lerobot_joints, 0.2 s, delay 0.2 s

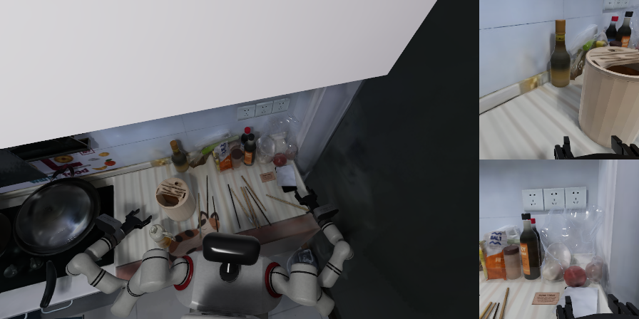R joints -7 111 -55 -101 -94 -67 121, 418 -313 141, 87 40 -28, 41 -91 -1, 55. L joints 20 -102 23 98 90 105 -119, 240 424 126, 76 -31 -57, -37 -93 0, 63. Camera -86 -19 1251, 51 2 -86, 8 -100 2
{"right_j1.pos": -7.5, "right_j2.pos": 111.0, "right_j3.pos": -54.9, "right_j4.pos": -100.7, "right_j5.pos": -94.2, "right_j6.pos": -66.8, "right_j7.pos": 120.7, "right_grip.pos": 88, "left_j1.pos": 19.8, "left_j2.pos": -101.8, "left_j3.pos": 23.2, "left_j4.pos": 98.0, "left_j5.pos": 89.9, "left_j6.pos": 105.5, "left_j7.pos": -118.6, "left_grip.pos": 100}

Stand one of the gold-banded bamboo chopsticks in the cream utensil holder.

{"right_j1.pos": 8.0, "right_j2.pos": 76.6, "right_j3.pos": -59.7, "right_j4.pos": -94.9, "right_j5.pos": -84.7, "right_j6.pos": -87.3, "right_j7.pos": 142.6, "right_grip.pos": 57, "left_j1.pos": 19.8, "left_j2.pos": -101.8, "left_j3.pos": 23.2, "left_j4.pos": 98.0, "left_j5.pos": 89.9, "left_j6.pos": 105.5, "left_j7.pos": -118.6, "left_grip.pos": 100}
